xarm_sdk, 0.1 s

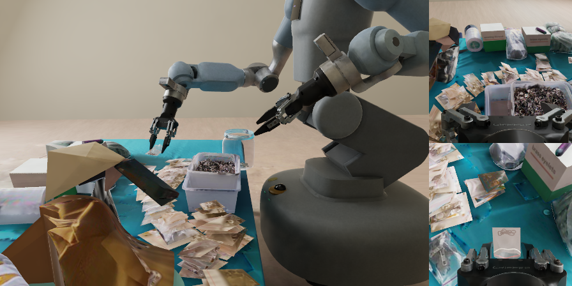R 550 -73 42, 30 49 -82, 85 -52 0, 48. L 294 329 199, 77 -23 -59, -25 -97 4, 104. Camera 458 1106 375, -9 -96 -26, -100 9 0
right.set_servo_cartesian([550.0, -73.3, 42.4, 179.9, -35.0, 58.7])
right.set_gripper_position(390)
left.set_servo_cartesian([293.6, 328.6, 199.4, 176.2, -53.5, -11.6])
left.set_gripper_position(850)

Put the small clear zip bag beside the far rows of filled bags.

right.set_servo_cartesian([555.1, -65.4, 34.9, 179.8, -34.9, 58.7])
right.set_gripper_position(27)
